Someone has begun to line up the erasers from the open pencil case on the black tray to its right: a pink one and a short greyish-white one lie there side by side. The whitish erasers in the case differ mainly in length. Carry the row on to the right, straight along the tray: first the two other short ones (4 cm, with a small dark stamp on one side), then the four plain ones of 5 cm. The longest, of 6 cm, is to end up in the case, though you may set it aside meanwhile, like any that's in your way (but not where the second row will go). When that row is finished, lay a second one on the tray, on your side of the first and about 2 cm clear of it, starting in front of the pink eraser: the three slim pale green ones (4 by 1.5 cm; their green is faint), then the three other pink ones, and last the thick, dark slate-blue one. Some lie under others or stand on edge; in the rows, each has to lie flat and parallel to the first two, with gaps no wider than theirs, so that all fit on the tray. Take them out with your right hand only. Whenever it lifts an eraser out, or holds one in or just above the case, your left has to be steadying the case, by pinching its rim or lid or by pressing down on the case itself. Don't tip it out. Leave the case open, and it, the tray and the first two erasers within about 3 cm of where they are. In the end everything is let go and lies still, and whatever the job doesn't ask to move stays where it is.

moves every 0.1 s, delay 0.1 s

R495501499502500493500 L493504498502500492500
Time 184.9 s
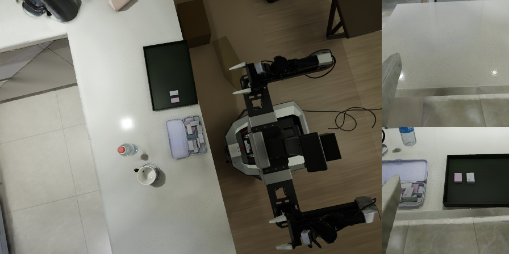C585 R548754324402505480480502598100 L590752161402505479479499598099

R490502498504500485500 L486506495504499485500
R484499496504500481500 L477505494505500481500
R480494496504500481500 L472499492504499482500
R476493494503499482500 L466497494503501484487
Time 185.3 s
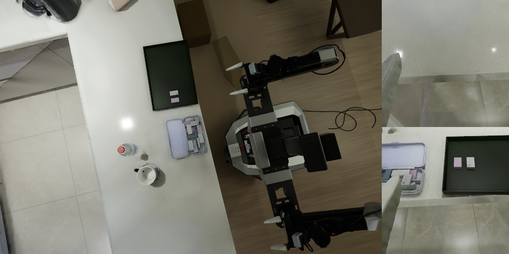C585 R544755323405524481481502598100 L584755160405524481480499598099

R473492491503499483500 L463497494503501487487
R479494494502500488500 L473498495502500491493
R480496488501498490500 L472500499501502493483
R476497488500499489500 L467499503501505495484
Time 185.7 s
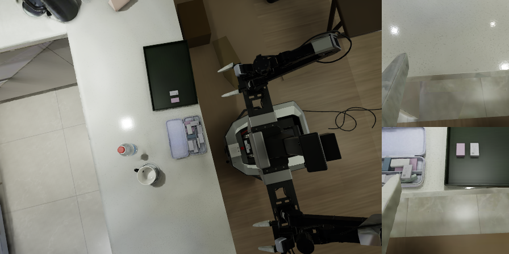C585 R535752320412544481481503598100 L572754159409539484482499598083

R473498485500499488500 L463501505501506494492
R472499482500500489500 L464503508501507494486
R473502478501499489500 L464504513501508495487
R472504476501499489500 L463504514500508496493
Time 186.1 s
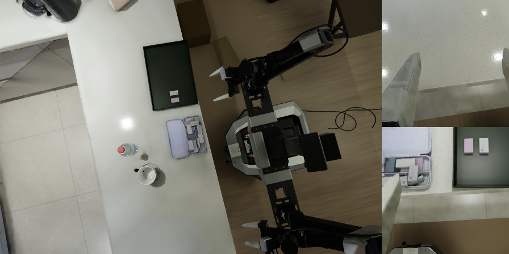C585 R526752314420556480481507598100 L559755162411546492491499600063

R482502485501499493500 L476503509500505498500
R484503483502500495500 L478504511500505498488
R481505478501500494500 L474505517500506499488
R477509470502499492500 L468509521500508498493
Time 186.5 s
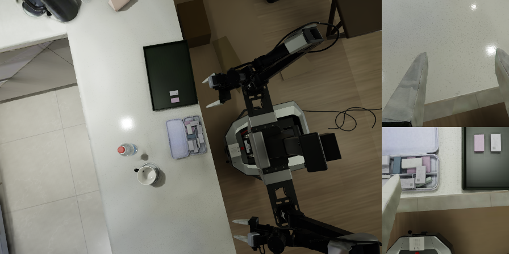C585 R518754307427565481482508598100 L549756167412548501500499600051

R485506482502500495500 L479507513500505498500
R487507480502499496500 L481506514500504499490
R486508476502500496500 L478507521500506500490
R482512469502500495500 L473511526500508499495
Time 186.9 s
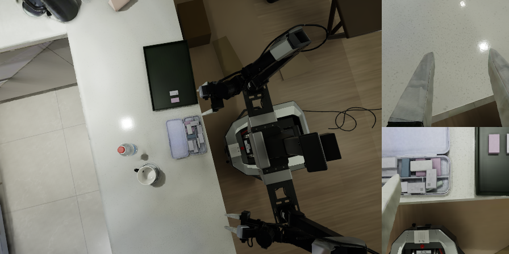C585 R512757299432571481482508598100 L540759174414550509509498600041

R488508480502500497500 L482509515499505498500
R490509480502499497500 L484508517499505499490
R490512475502500497500 L481508523500506501490
R487515468503500496500 L478513529500508500495
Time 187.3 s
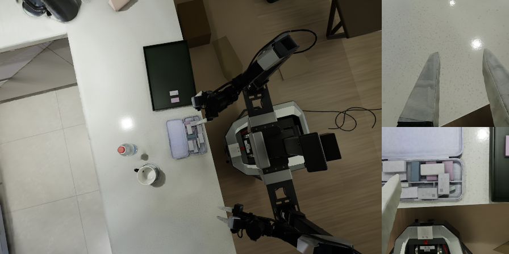C585 R508761290436575483482507598100 L533762183415550516518499598032

R492512479503499497500 L486511518500504499500
R493511480502499498500 L488510519500504500491
R493513477503500499500 L485510525500506501491
R492517470503500498500 L483515531500508500495
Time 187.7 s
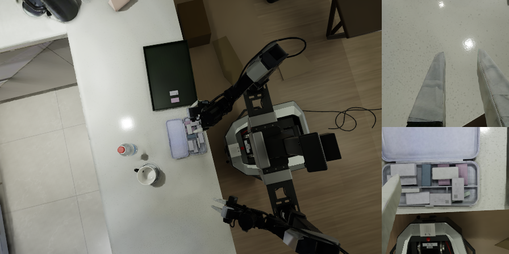C585 R505766281440579485482505598100 L528766192417550524526499596023

R495513480502500498500 L489511520499505499500
R496510485502500499500 L490511521500504500491
R496509484502500499500 L489512526500505501491
R495511480502500499500 L488518532500507501495
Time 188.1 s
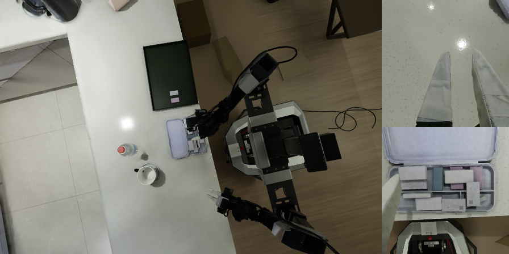C585 R503771273442581487482503598100 L524770202419550531535499594015

R497510487 L492513520500504500500
R498507492 L493512520500504500495
R498506493502500500500 L493512526500505501495
R497506490 L492518533500507501500
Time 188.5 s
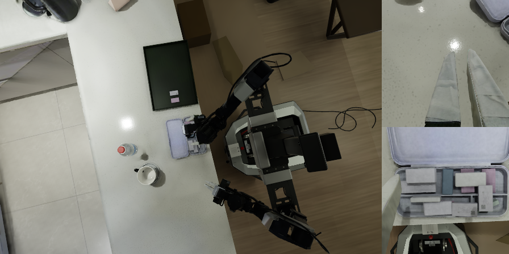C585 R502775268444582488482502598100 L521776212421549537542499591007

R498505493 L495514522500505500500
R499503497 L496514520500504501495
L496515526500505502495
L497521533500506501500
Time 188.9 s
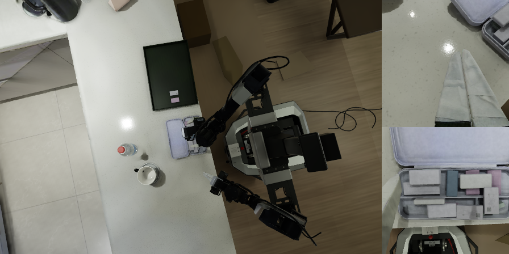C585 R502776266444582489481501598100 L520781221424548543549499587000

L499516521500504500500
L499514520500504501500
L499515525501504502500
L501520529501505502500
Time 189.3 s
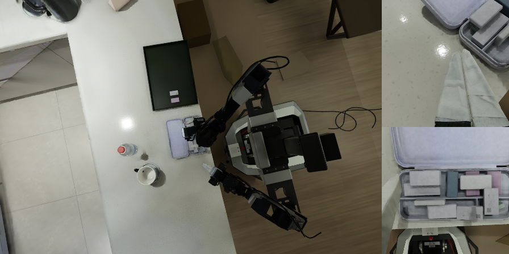C585 R502776266444582489482501598100 L520787231426547549555499584000

L502517519500504500500
L500513514500502500500
L499510513501502502500
L500511514501503502500
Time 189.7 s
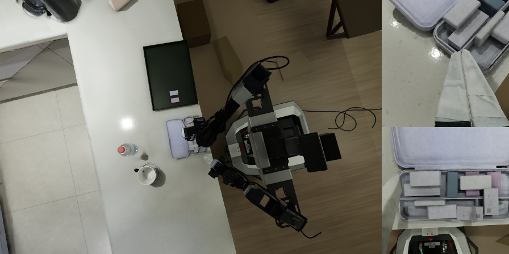C585 R502776266444582489482501598100 L521792239429546553560499580000

L501512510
L500508509
L499505508500501501500
L499506506
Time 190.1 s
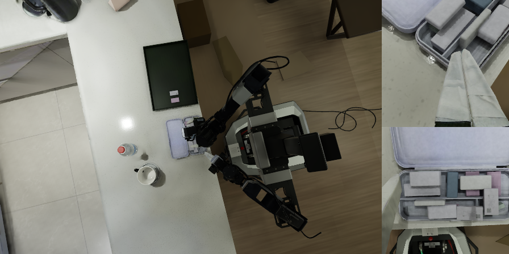C585 R502776266444582489482501598100 L523796244430545556562500578000

L499506505500501500500
L500506506
L499505505501500501500
L498504503
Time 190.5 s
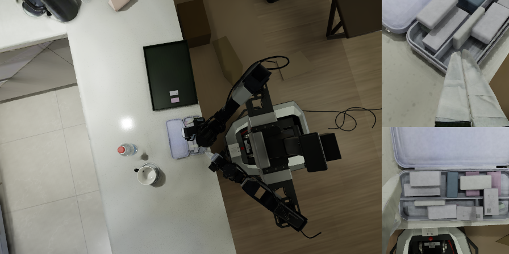C585 R502776266444582489482500598100 L523798246431545557564500577000

L498503501
L498501499
L498500499
L498500499
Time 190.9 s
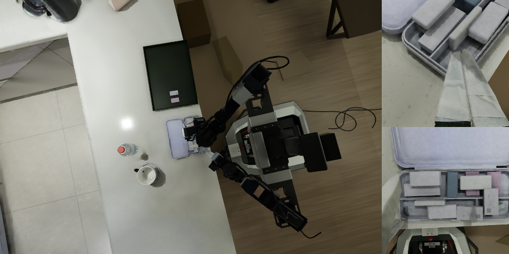C585 R502776266444582489482500598100 L523798247431544557564500577000

L497501499
L497501499
L498501499
L498501499
L498501499
L498501499
L498501499
L498501499
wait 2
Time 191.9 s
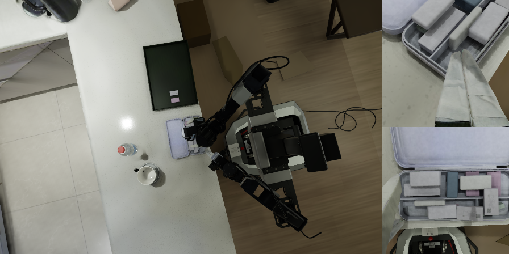C585 R502776266444582489482500598100 L523799247431544557564500577000

hold
R504495503500506499460 L501506501
R507490506499512498460 L502512502
R511491506499514498460 L502517501
R512495507499516498463 L502517500
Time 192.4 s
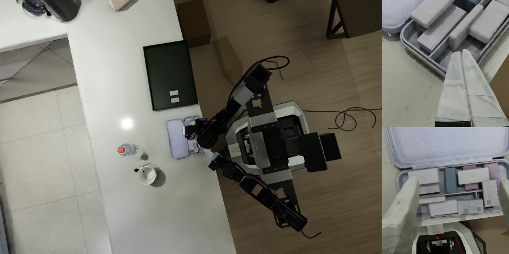C585 R503774268444583495494502600061 L523801247431543557564500577000

R514499508500517498476 L501513501
R513501509500517498491 L501510501
R513506508500516497500 L501507501
R512510507500516497500 L501507500
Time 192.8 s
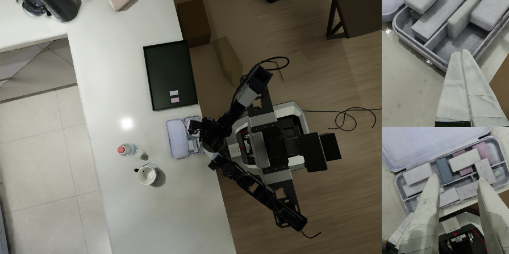C585 R508773271446584507521505598031 L523805247430543557564500577000

R509513505500517497500 L502507500
R507515504500517497500 L502506499
R504516503500517498500 L503506499
R503517502500517498500 L503506499
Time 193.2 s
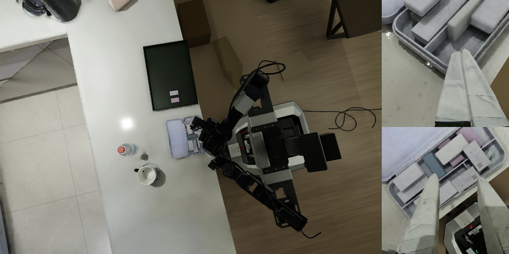C585 R512778273453586519546506589031 L523805247430542558564500577000

R502517502500517497500 L502506499
R502517502500517497500 L502506499
R502517501499517496500 L503506499
R503518500499517496500 L503506499
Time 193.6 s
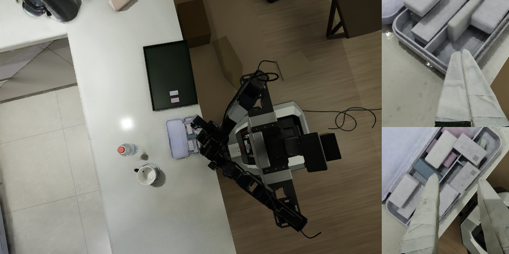C585 R513784274460587529567505574031 L522805247430542558564500577000

R503518501499518496500 L503506499
R503519501498518496500 L502506499
R503518501498518496500 L502506499
R503518501499518496500 L503506499
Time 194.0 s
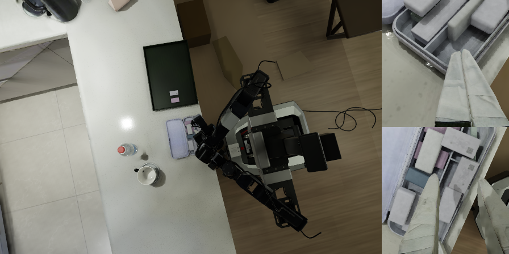C585 R513790275472589536584505554031 L522805247430542558564500577000

R502512500499510497500 L503506499
R502511500499509497500 L503506499
R503510501498511497500 L503506499
R501510501498511497500 L502506499
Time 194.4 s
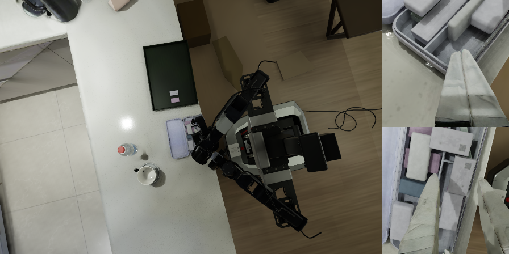C585 R514795275480590539592503539031 L522805247430542558564500577000

R502508501499507497500 L502506499
R502507500499506498500 L503506499
R503508500499508498500 L503506499
R503509500499509497500 L503506499
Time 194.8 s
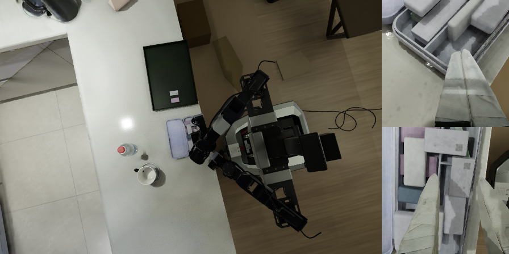C585 R514797275486591540596503528031 L522805247430542558564500577000

R502510501499509497500 L502506499
R501506500499506498500 L503506499
R501503500499503498500 L503506499
R502501500 L502506499
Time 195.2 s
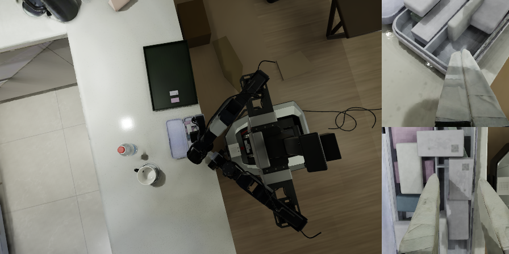C585 R514800275490591540598502520031 L522805247430542558564500577000

R502501500 L502506499
R502501500 L503506499
R502501500 L503506499
R502502500 L503506499
R502502500 L503506499
R502501500 L502506499
R502501500 L502505499
R502502500 L502505499
R502502500 L502504499
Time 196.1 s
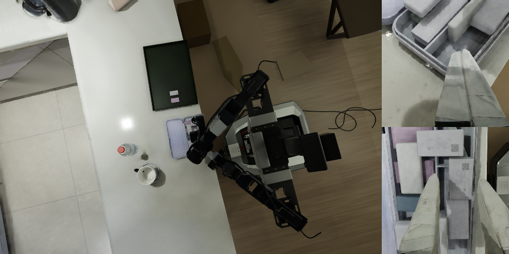C585 R514800275491591540598501519031 L522805248430541558563500577000

R502501500 L502504499
R502501500 L502504499
R502502500 L502504499
R502502500 L502504499
R502501500 L502504499
R502501500 L502503499
R502502500 L502503500
R502502500 L502503499
R502501500 L502503499
R502501500 L502504500
R502502500 L502503500
R502502500 L502503499
R502501500 L502503499
R502501500 L502503500
R504507501 L502505499
R506512503 L502507499
R506514503 L502508500
R505512502499501497500 L502510499
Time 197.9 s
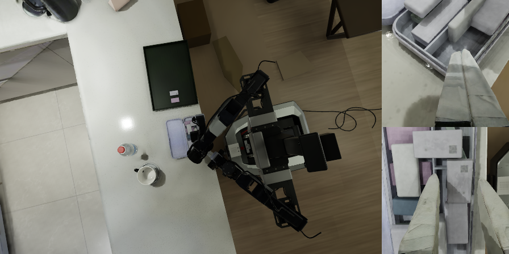C585 R515802276491591540598501519031 L522805248429541558563500577000

R503509500 L502509499
R502508501 L503509499498500498500
R503506501500500498483 L503509498498500497500
R503504500500500498483 L504509499498500497500
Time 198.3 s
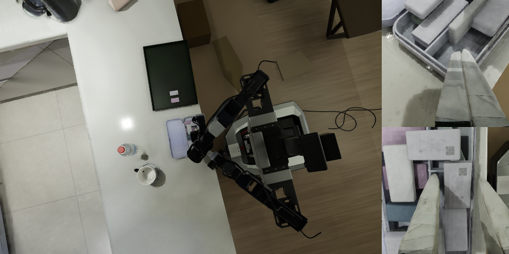C585 R515805276492591540598501518027 L522805248429540558563500578000

R503502500499501498491 L504509499498500497500
R502502500499501499494 L504509498498501498500
R502502500499500498494 L504509499498501498500
R503502500500500498494 L504509498498500498500
R501491498499501499504 L504509498498500497500
R499481497 L504509498498501497500
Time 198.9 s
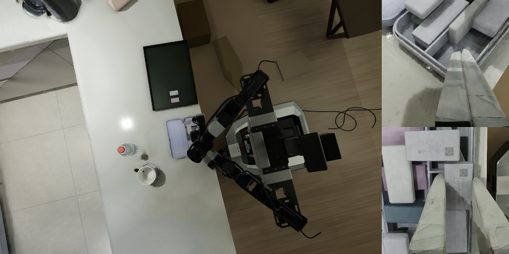C585 R515805276492591540598500518021 L522805248429540558563500578000

R494476504499493498500 L504509498498501498500
R489476512498487498500 L504509498497500498500
R486483522498485498500 L504509498498500497500
R485491529499483499500 L504509498498501497500
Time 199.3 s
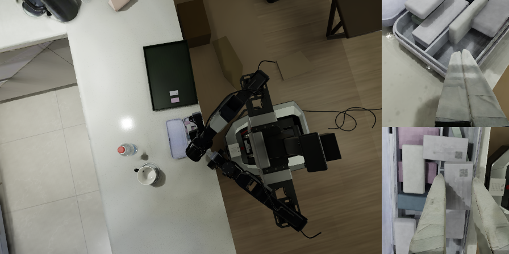C585 R513797278489592537595498531021 L522805248429540558563500578000

R485496531499483498500 L504509498498501498500
R486499532499483498500 L504509498498500498500
R484499531499484499500 L504509498498500497500
R485500531499484499500 L504509498498501497500
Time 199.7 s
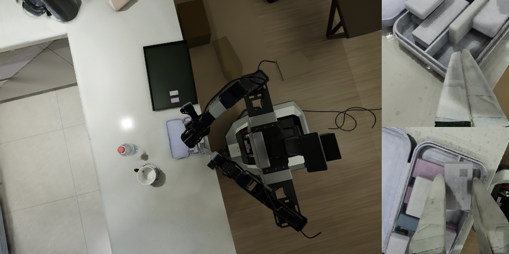C585 R506795289482593532583497556021 L522805248429540558563500578000

R484500530499484499500 L504509498498501497500
R484500529499484498500 L504509498497500498500
R484501528498483498500 L504509498497500498500
R484502527497483498500 L504509498498501497500
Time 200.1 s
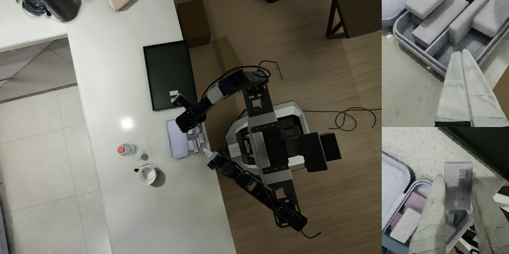C585 R499795300476593526565495576021 L522805248429540557563500578000

R485501528497484498500 L504509498498501497500
R485501527497484498500 L504509498498500497500
R484501527498484498500 L504509498498500497500
R484501527498484498500 L504509498498501497500
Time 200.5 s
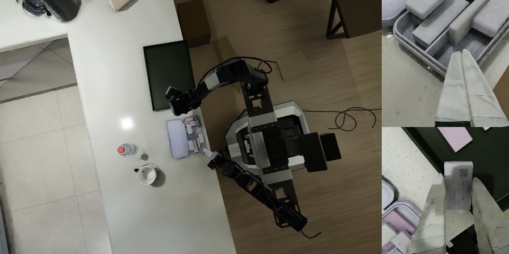C585 R492795310473595518543495590021 L522805248429540557563500578000

R483502526497483498500 L504509498498501497500
R483503527497483498500 L504509498497501498500
R482505527497484499500 L504509498497501498500
R483506524497485499500 L504509498498500497500
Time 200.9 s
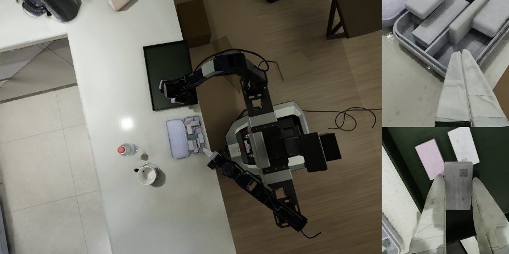C585 R486795321472596508517496599021 L522805248429540557563500578000

R489505515498491499500 L504509498498500497500
R491506511498492499500 L504508498498501497500
R492508509498490499500 L504509498498501497500
R493509510498492499500 L504509498498500497500
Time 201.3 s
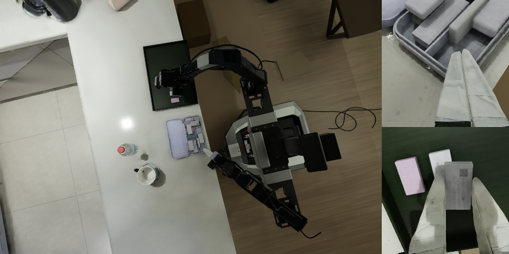C585 R481797327472596503501497600021 L522805248429540557563500578000

R495508510498494499500 L504508498498500497500
R496504504498495499500 L504509498498501497500
R497504502499496500500 L504509498498501498500
R498506501499495500500 L504509498498501498500
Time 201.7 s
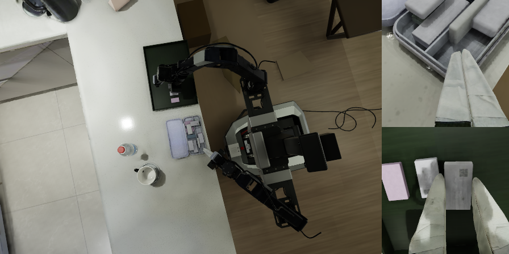C585 R479800330473596500493498600021 L522805248429540557563500578000

R499508501498495499500 L504509498498500497500
R499509502498495499500 L504509498498500497500
R499508502498496499500 L504509498498501498500
R499504501 L504509498498501497500
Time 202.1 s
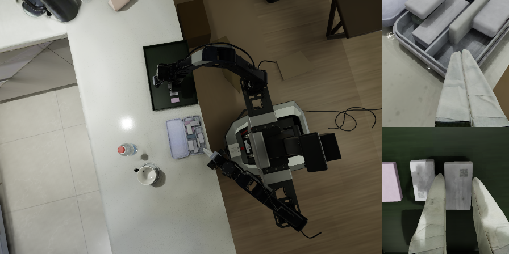C585 R479803331474597498486498599021 L522805248429540557563500578000

L504509498498500497500
L504509498498501497500
R499500498 L504509498498501498500
R499500498 L504508498498501498500
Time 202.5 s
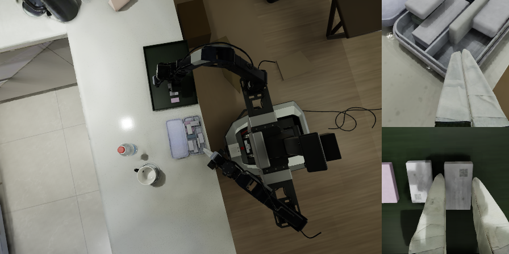C585 R479803332474597498486499599021 L522805248429540557563500578000

L504509498498500497500
L504509498498500497500
L504509498498501498500
L504509498498501497500
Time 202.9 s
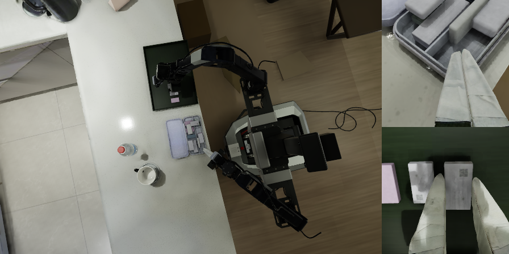C585 R478803331474597497485499599021 L522805248429540557563500578000

L504509498498500497500
L504509498498501497500
R502505500499499499500 L504509498498501497500
R504510500498499498500 L504509498498501498500
R504512500 L504509498498501498500
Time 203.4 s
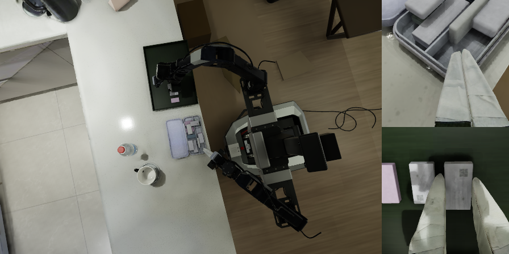C585 R478804331474597495484501599021 L521805248429540557563500578000

R504511500 L504509498498500497500
R503508500 L504509498498500497500
R502506500 L504509498498501497500
R501504500499500499514 L504509498498501497500
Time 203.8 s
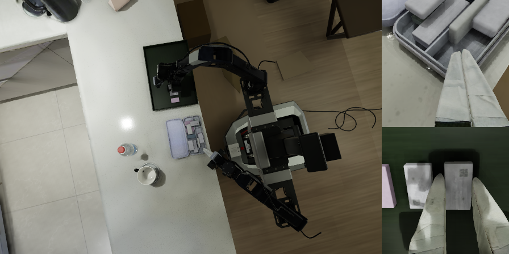C585 R479807331475597495484502599021 L521805248429540557563500578000

R501502499499500499506 L504509498497501497500
L504509498497501497500
L504509498498500497500
L504508498
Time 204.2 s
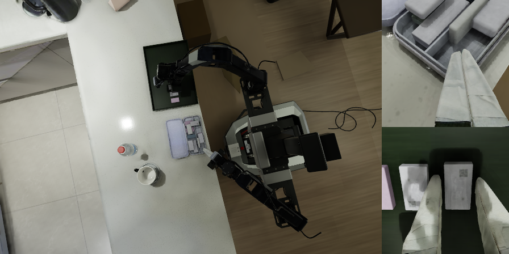C585 R479808331476597494484502599027 L521805248429540557563500578000

L504508498498501498500
L504509498498501498500
R499487500 L504509498498500498500
R497473500 L504509498498500498500
R502471488501500501510 L504509498498501497500
R508474477501500503510 L504509498498501497500
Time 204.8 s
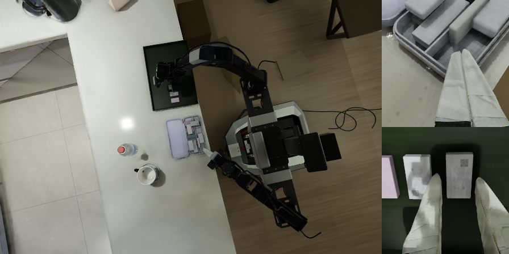C585 R480804331478597494485503599029 L521805248429540557563500578000

R516480469501498501506 L504509498498500498500
R513490482 L504509498498500498500
R514496483 L504509498498501497500
R517498478 L504509498498501497500
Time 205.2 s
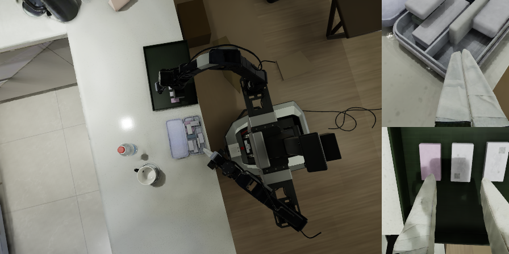C585 R483796321476597492483503598036 L521805248429540557563500578000

R523499469 L504509498498501498500
R516498477 L504508498498501498500
R515499479502499502494 L504509497498500497500
R517500477502500502494 L504509498498500497500
